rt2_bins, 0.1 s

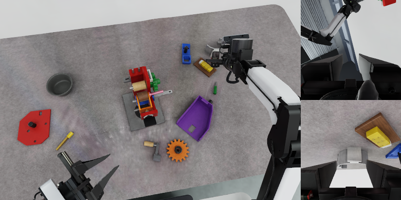R 586 -372 64, 68 -12 -72, 18 98 0, 55. L 217 85 272, 46 -88 12, 85 48 23, 28. Camera 162 1 748, 38 -6 -92, -16 -99 0

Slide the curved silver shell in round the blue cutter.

0 128 128 128 128 128 128 101 125 128 129 127 129 127 175
